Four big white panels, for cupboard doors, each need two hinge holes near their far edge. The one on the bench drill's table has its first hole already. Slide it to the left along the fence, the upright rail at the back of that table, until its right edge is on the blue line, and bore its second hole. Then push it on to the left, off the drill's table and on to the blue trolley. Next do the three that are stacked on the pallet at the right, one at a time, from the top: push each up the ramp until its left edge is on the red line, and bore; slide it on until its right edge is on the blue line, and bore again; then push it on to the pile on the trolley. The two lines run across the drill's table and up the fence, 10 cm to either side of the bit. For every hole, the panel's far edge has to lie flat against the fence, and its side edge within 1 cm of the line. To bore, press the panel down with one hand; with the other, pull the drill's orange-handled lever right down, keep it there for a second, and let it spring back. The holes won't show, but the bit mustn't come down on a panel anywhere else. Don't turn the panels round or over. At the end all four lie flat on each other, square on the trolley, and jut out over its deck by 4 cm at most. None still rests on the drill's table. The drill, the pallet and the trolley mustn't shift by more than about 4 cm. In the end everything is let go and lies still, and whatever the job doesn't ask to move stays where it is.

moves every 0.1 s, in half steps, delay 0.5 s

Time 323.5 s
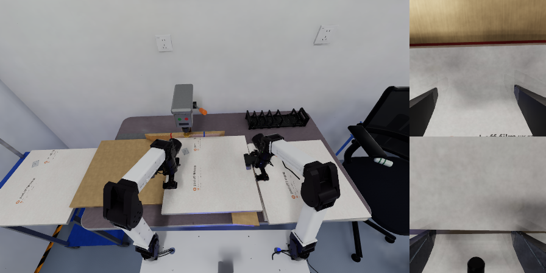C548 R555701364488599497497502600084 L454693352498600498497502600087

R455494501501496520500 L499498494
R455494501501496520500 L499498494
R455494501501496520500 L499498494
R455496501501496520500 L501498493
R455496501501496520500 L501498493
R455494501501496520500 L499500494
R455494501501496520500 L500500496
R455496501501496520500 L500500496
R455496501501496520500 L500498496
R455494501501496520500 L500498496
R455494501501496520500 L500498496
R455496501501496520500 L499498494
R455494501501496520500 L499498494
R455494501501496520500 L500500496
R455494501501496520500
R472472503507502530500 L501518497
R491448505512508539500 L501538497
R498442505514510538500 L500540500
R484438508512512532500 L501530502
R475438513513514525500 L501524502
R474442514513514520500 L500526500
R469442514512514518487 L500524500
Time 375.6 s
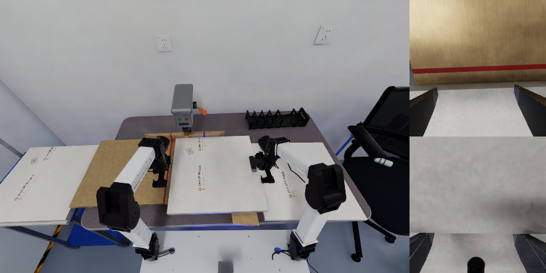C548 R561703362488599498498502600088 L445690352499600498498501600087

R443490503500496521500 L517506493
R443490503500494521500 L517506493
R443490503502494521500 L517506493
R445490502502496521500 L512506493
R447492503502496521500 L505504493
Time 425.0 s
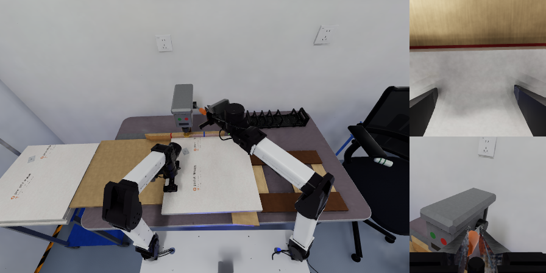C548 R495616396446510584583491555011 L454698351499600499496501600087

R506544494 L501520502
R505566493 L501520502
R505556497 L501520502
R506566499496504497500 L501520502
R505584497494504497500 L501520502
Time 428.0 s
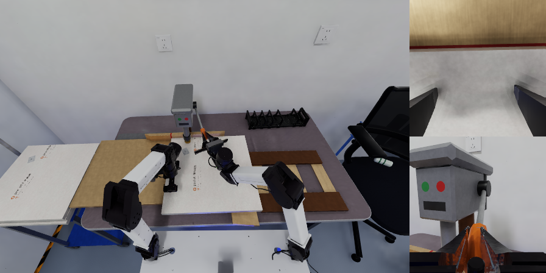C548 R491657398457480588589503545013 L454698351499600499496501600087

R493604504474500477500 L502520504
R495604503474500477500 L501520502
R495602503473498476500 L501520502
R493602504473498476500 L502520504
R492604502473500476500 L502520504
R492604502474500477500 L501520502
R495604503474500477500 L501518502
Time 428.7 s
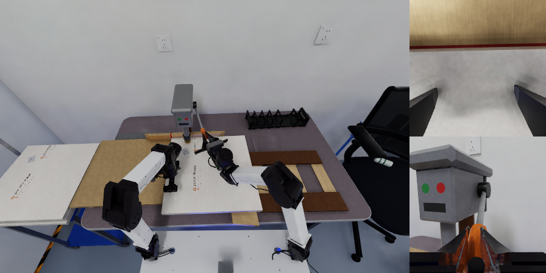C548 R491657397457478588589504545012 L454698351499600499496501600087

R495572503473500476500 L501520502
R495542503473500476500 L501520502
R495516503477500478500 L501520502
R496514502483498484500 L501520502
R497490490488496490515 L501520502
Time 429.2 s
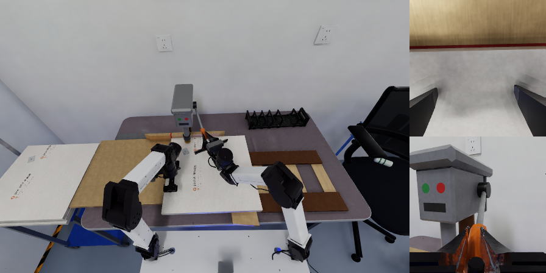C548 R491657397457478588589504545012 L454698351499600499496501600087

R501466481492496493515 L501520502
R510450476494498494509 L502520504
R521472464486492482518 L501520502
R525492448482482471517 L501520502
R539502450482478471517 L501520502
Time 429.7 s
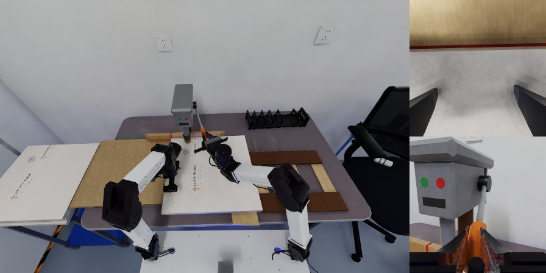C548 R490656397456490589590500544015 L454698351499600499496501600087

R548514458484476470509 L501520502
R556530470483476468508 L501520502
R558530473484476470500 L502520504
R559530475484476470506 L501520502
R559530475484476470500 L501520502
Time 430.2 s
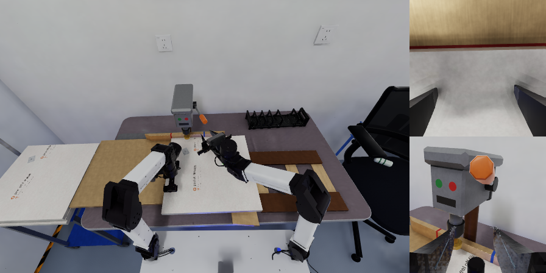C548 R494650389448506585585493552045 L454698351499600499496501600087

R560530472484474470506 L502520504
R560530472484474470500 L501520502
R558526473487474471506 L501520502
R558526473487474471500 L502520504
R559526475487474471506 L501520502
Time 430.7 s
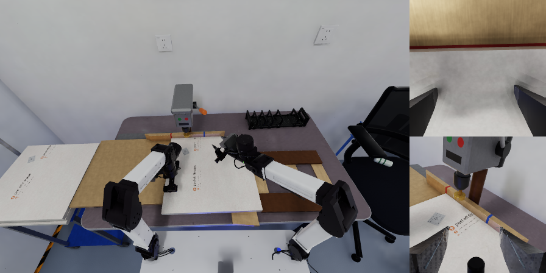C548 R506657383440531573572483567056 L454698351499600499496501600087

R561526474487474471500 L501520502
R561530474484472470506 L501520502
R561532474484472470500 L501520502
R560532472484472470506 L501520502
R560532472484472470500 L501520502
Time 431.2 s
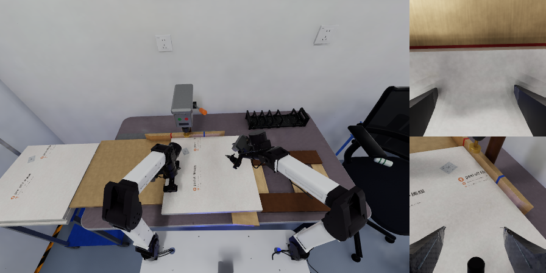C548 R523668376439560552551480583066 L454698351499600499496501600087

R561532474484474470505 L501520502
R562534476484474470500 L501520502
R565534477486474469506 L501520502
R566534476486474469505 L501520502
R565534477486474469506 L501490502
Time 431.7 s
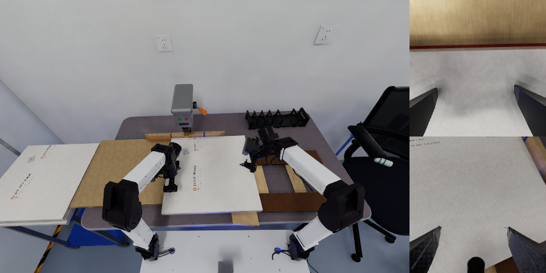C548 R538677371449581529529484594075 L454698351499600499496501600087

R561534479484474470500 L501460502
R537548485489482479500 L501466502
R518562491496490488500 L500482500
R504564498500494496500
R472534506
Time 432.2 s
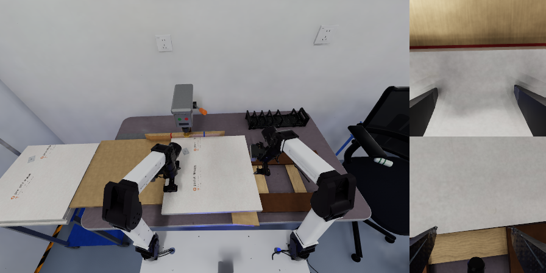C548 R553686365468594507506495600084 L454698351499600499496501600087

R445504507 L502498504
R428490505 L502498504
R427490503
R401490501502500512500
R375490499503496523500
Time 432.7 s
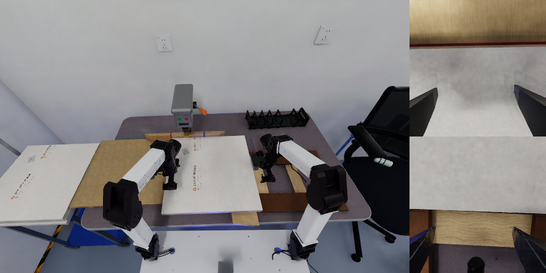C548 R559700361481598496495503600086 L454694351499600497496503600087

R360488497502496529500
R388488498500496530500
R395488499499496528500
R394488500499498523500
R379488499501496522500
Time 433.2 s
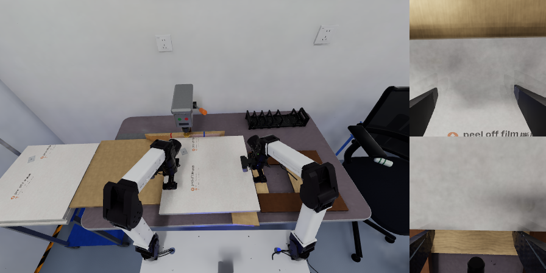C548 R551701361493600497497503600086 L454694351499600497496503600087

R388486498502496526500
R384486503502496529500
R386486507500496525500
R377488507499496523500
R389486505502496524500
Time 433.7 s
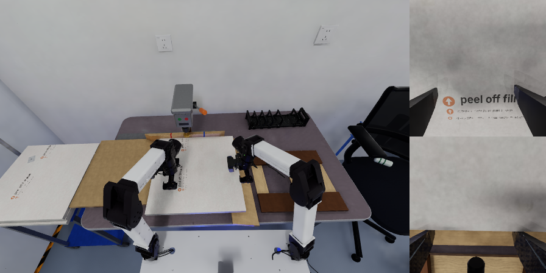C548 R536701361493600497497502600086 L454694351499600497497503600087

R387486506502496526500
R384486508500496525500
R378488506500496525500
R390488502500496525500
R396486501500496530500
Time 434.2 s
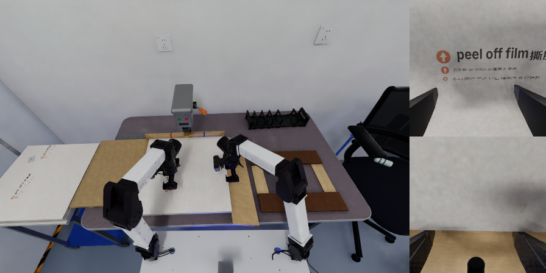C548 R520701363492600498497502600087 L454694351499600497497503600087

R407488500499496532500
R413488499498496530500
R415486498498496530500
R417486497499496532500
R420486495499496532500
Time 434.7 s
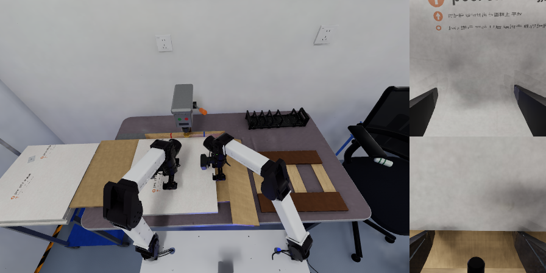C548 R505701365490599499497501600087 L454694351499600497497503600087

R425486495500496530500
R425486495500496530500
R425484495498496530500
R425484495498496530500
R429486495499496528500
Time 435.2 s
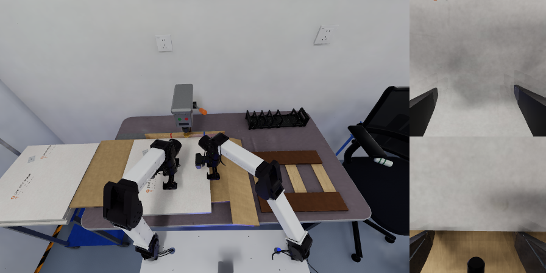C548 R498701366485599498497501600087 L454694351499600497497503600087

R437486493498496526500
R442486493498496526500
R446486492499496523500
R446486492499496523500
R446486492499496523500
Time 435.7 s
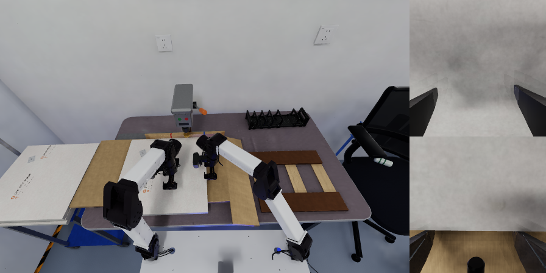C548 R495701367482598499497501600087 L454694351499600497497503600087

R446486492499496523500
R446486492499496523500
R446486492499496523500
R465464494504504534500 L500518500
R485440497509510543500 L500534500
R492432502511512542500 L500536500
R494420514515516537493 L499528503
R502418521515518533493 L498522501
R504428520514516526500 L498524501
R502424521514518526489 L500522500
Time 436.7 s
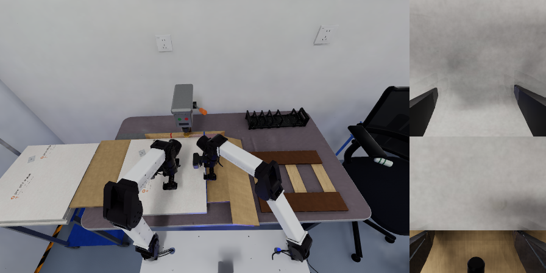C548 R494700366476597500498499600087 L454695351499600497497503600087

R502420521515518528490 L499522498
R502422521514518526494 L499522498
R502418524515518528489 L499522498
R502418521515518528490 L499522498
R502422521514516526495 L499522498
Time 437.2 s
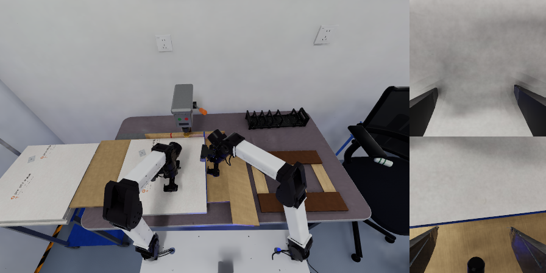C548 R495685367456589513511490599078 L454698351499600499497501600087

R503416523514518526490 L499522498
R505414522515520528490 L499522498
R507420521516518526494 L499522498
R506414524519518526489 L499522498
R509412525517520527490 L499522498
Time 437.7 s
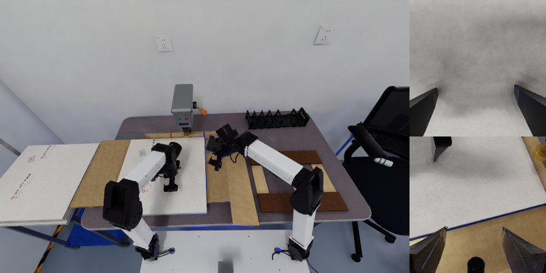C548 R497670371445578528526484595061 L454698351499600499497501600087

R510418522516520526495 L499522498
R510414522516520526490 L499522498
R510410524517520527490 L499522498
R511414521516518526494 L499522498
R511408521519520526489 L499522498
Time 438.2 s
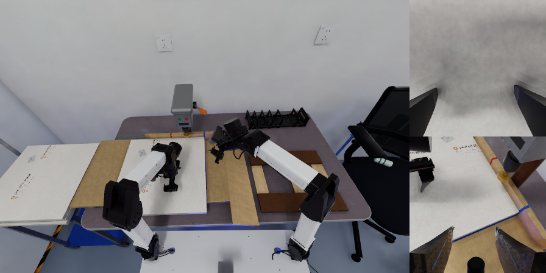C548 R499655374437565543541481589044 L454698351499600499497501600087

R514404522520520528490 L499522498
R513412520517518527495 L499522498
R508408523518520529489 L499522498
R504404529520524533490 L499522498
R503424523518518525495 L499522498
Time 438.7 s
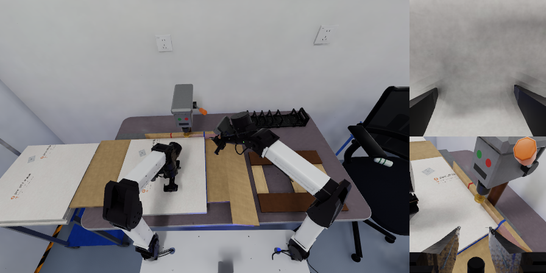C548 R501640378435550557556481581029 L454698351499600499497501600087

R490434532517518527500 L499522498
R479436545519522531500 L499522498
R467442556521526534500 L499522498
R463450558521526534500 L499522498
R473460546517520527500 L499522498
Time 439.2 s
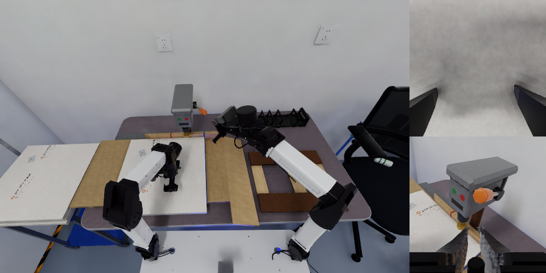C548 R502624383437532571570484570013 L454698351499600499497501600087

R471462547517518527500 L499522498
R466458552518520529500 L499522498
R466466547517518527500 L499522498
R485508519511510517500 L499522498
R503534494508504511500 L499522498
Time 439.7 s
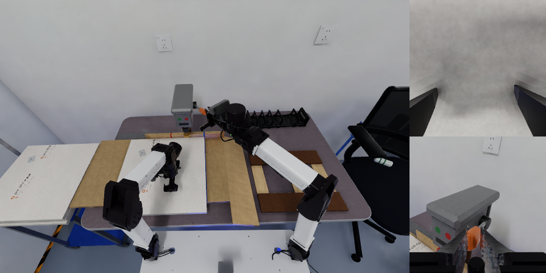C548 R494617394445512583582490556013 L454698351499600499497501600087

R507526492504502507500 L499522498
R508542494 L499522498
R507566492 L499522498
R508556498 L499522498
R507564501496506497500 L499522498
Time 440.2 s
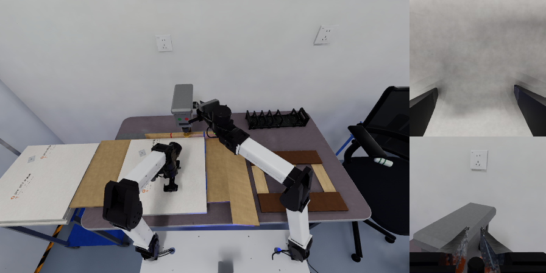C548 R487616402453496588588498547013 L454698351499600499497501600087

R506584499494506497500 L499522498
R507588501494506497500 L499522498
R506594503493504495500 L499522498
R507600505493504495500 L499522498
R503598501 L499522498
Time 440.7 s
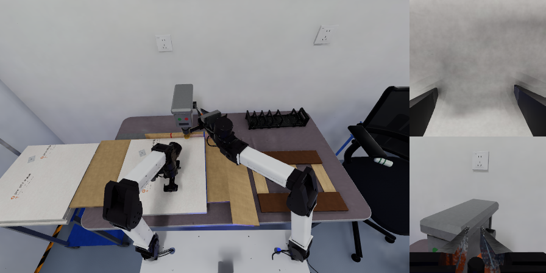C548 R487622399453491588588500547013 L454698351499600499497501600087

R502564499 L499522498
R501558497 L499522498
R501568497 L499522498
R499584498 L499522498
R497580499493498495500 L499522498
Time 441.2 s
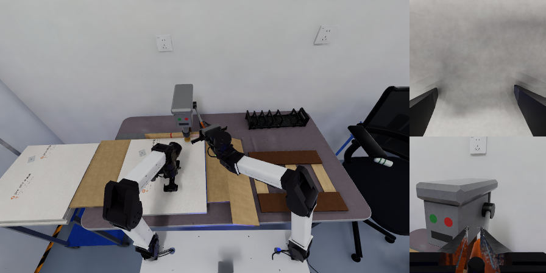C548 R488641397455493589589499545013 L454698351499600499497501600087

R498582501491498491500 L499522498
R498586501490500490500 L499522498
R498592501487500489500 L499522498
R498586501486500487495 L499522498
R496584502486498487495 L499522498
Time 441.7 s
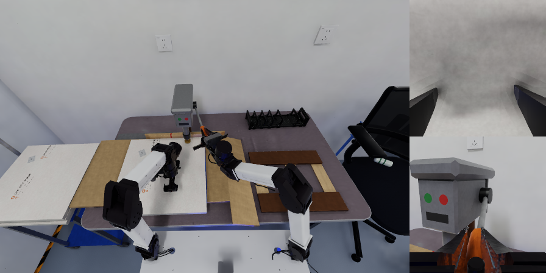C548 R490650397456488589590501544014 L454698351499600499497501600087

R496586502485498485500 L499522498
R496584500484498486506 L499522498
R496584500483498484500 L499522498
R496590502482500483500 L499522498
R495596503482500483500 L499522498
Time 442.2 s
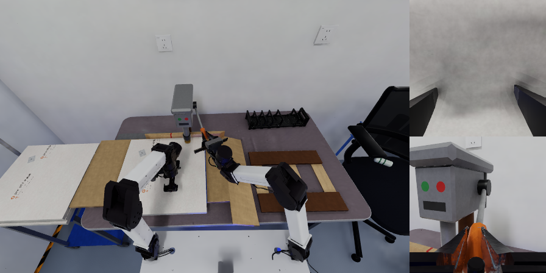C548 R490656398457485589590502544014 L454698351499600499497501600087

R496602505479500482500 L499522498
R496602505477498478500 L499522498
R493602504474498477500 L499522498
R492602502474498477500 L499522498
R491602500474498477500 L499522498
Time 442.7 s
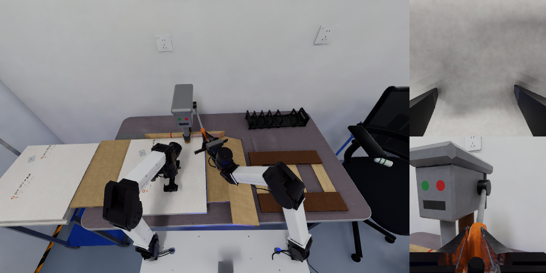C548 R491657398457481588589503545013 L454698351499600499497501600087

R491602500474498477500 L499522498
R492602502474498477500 L499522498
R493602504474498477500 L499522498
R492602502474498477500 L499522498
R492602502474498477500 L499522498
R492602502474498477500 L499522498
R492602502474498477500 L499522498
R492602502474498477500 L499522498
R492572502474498477500 L499522498
R492542502474498477500 L499522498
R492516502477498478500 L499522498
R494518501483498484500 L499522498
R495494491490498490514 L499522498
R500468484492496493513 L499522498
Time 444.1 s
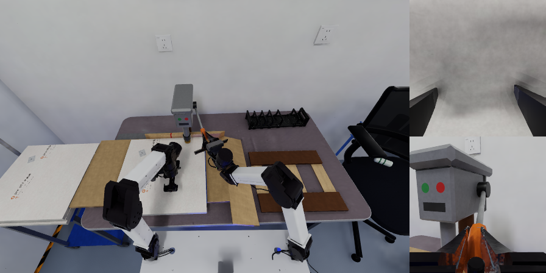C548 R491657397457479588589504544013 L454698351499600499497501600087

R506450481494498494508 L499522498
R521468466495500496519 L499522498
R526490450495500496518 L499522498
R545490449500502500523 L512496505
R561480454505502504514 L525470509
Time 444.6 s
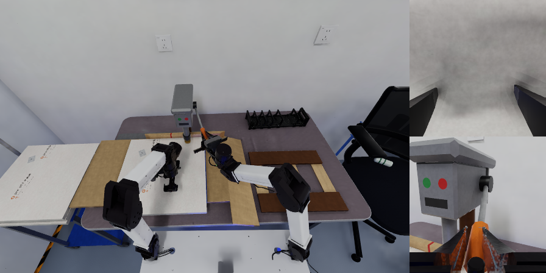C548 R490654396455491589589500545020 L454698351499600499497501600087

R559480466506502506507 L529460507496500497500
R562482472506502506512 L542472511
R566484471506500506512 L561494517495496496500
R574482472506500506506 L573502522497496495500
R548478484506500506500 L545500512498496496500
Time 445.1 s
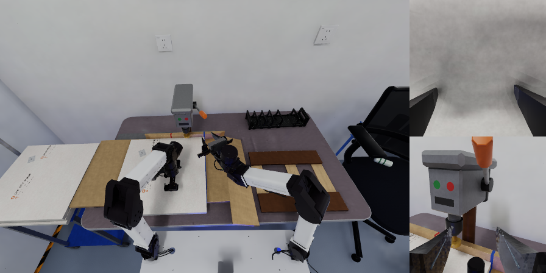C548 R496651387454498589589498546051 L455698352499600498497502600087

R545480483504500507511 L543500513498496496500
R558488476504500507511 L556500520498496496500
R574488472506500506506 L572502525499496494500
R545484483506500506500 L545502512498496496500
R544482481506500506511 L544500515498496496500
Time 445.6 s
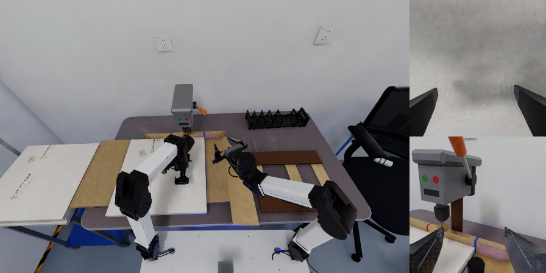C548 R511652380455498589589498545066 L468693357501600498498502600087

R558486473506498506511 L556500520
R573486470506500506506 L574504524497498495500
R544486481505500504500 L546504510495498496500
R516486492 L542508511495496496500
R504486498 L553510519498496496500
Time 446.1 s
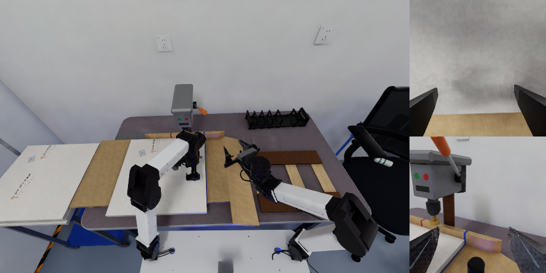C548 R523653375455498589589498545079 L480693362503600498497502600087

R504484498503500505500 L565516520
R504482498505500504500 L540538508
R504482498505500504500 L514560501
R504480498505500504500 L478546501
R505480497505500504500 L455520501
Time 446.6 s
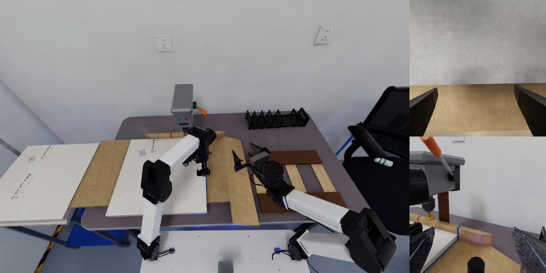C548 R533653371455497589589498545087 L493693368505600499496501600087

R505480497505500504500 L435498501
R504480498506500506500 L428498500
R504482498506500506500 L410504498498498508500
R504482500506500506500 L384508499497496520500
R504480500505500504500 L365512497498494530500
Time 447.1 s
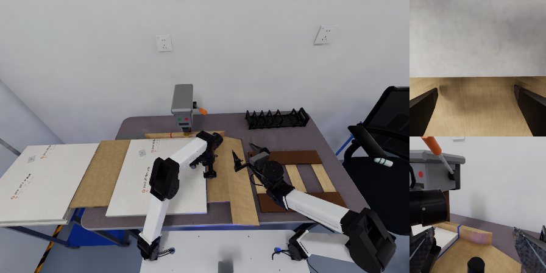C548 R533654371455498589589499545087 L497702369505600498495503600087

R504480498505500504500 L384516499499494532500
R504480498505500504500 L383518497497494533500
R504480498506500506500 L377518495497496533500
R504480498506500506500 L362516497497496533500
R504480498507502505500 L380516496497494533500
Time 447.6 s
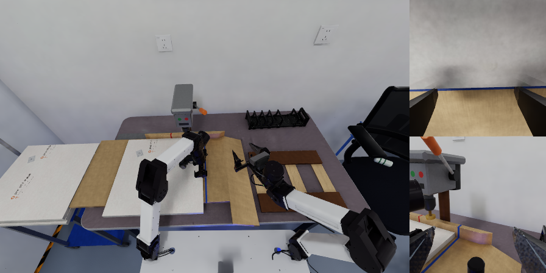C548 R533654371455498589589499545087 L488699369518598498498502600087

R504480498506502503500 L379518494496494536500
R504480498505500504500 L374516493498496535500
R504480500505502504500 L365512493497496533500
R504480500506502503500 L381514493496496534500
R504480498506500503500 L380514492496496536500
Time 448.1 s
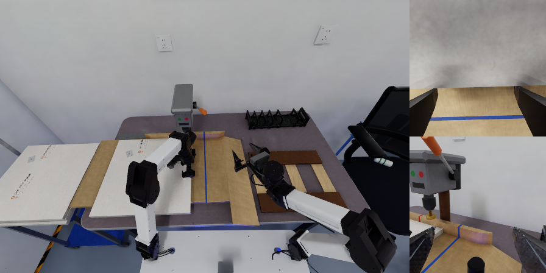C548 R533654371454498589589499546087 L476699369515599498498502600087

R504480498506500503500 L377512491497496533500
R504480500506502506500 L366510490497496533500
R504480500506502506500 L384510491496496534500
R504480498506500503500 L383512490496496534500
R505478497506500503500 L382510491496496531500
